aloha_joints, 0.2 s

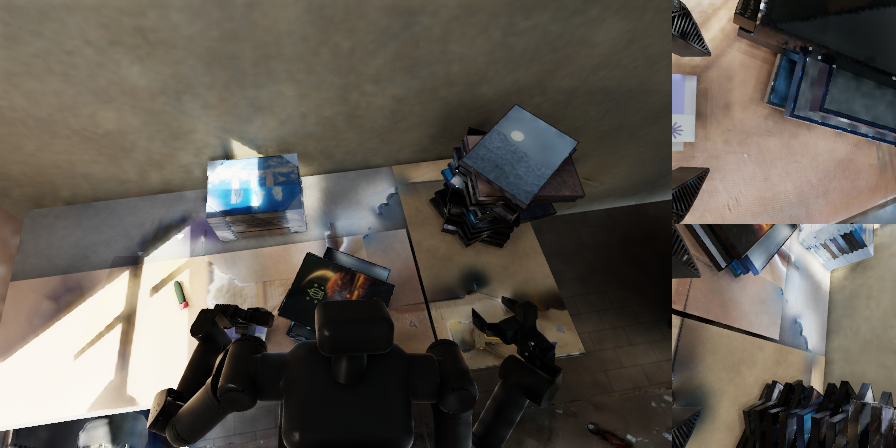R joints 34 -8 -60 -137 -4 41 75, 264 -450 306, 75 30 -59, 36 -93 -2, 103. L joints 27 39 2 -109 -32 -3 -73, 212 273 49, -5 -38 -92, -99 12 0, 94. Camera -101 36 1538, 46 -1 -89, 1 -100 1
[0.474, 0.689, 0.034, -1.897, -0.556, -0.045, -1.276, 0.91, 0.593, -0.137, -1.040, -2.392, -0.077, 0.709, 1.302, 1.00]

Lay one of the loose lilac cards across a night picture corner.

[0.454, 0.695, 0.018, -1.871, -0.556, -0.067, -1.273, 0.91, 0.593, -0.137, -1.040, -2.392, -0.077, 0.709, 1.302, 1.00]
